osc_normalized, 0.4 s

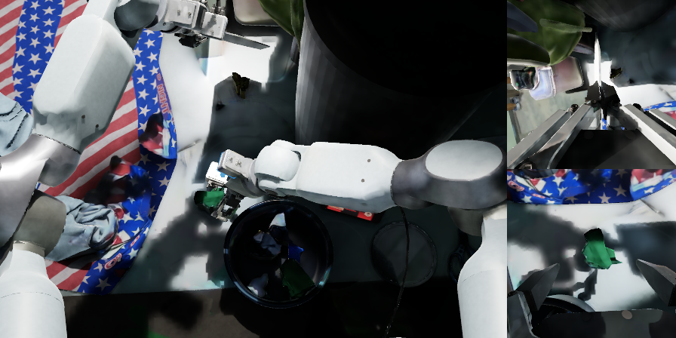R 486 92 105, 14 44 -88, 95 -30 0, 101. L 744 70 389, 41 -42 -81, -80 26 -55, 2. Camera 99 22 1188, 39 -1 -92, -4 -100 0

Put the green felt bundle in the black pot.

[0.041, 0.182, -0.266, 0.025, 0.001, 0.043, -1.00, 0.000, 0.000, 0.000, 0.000, 0.000, 0.000, 1.00]
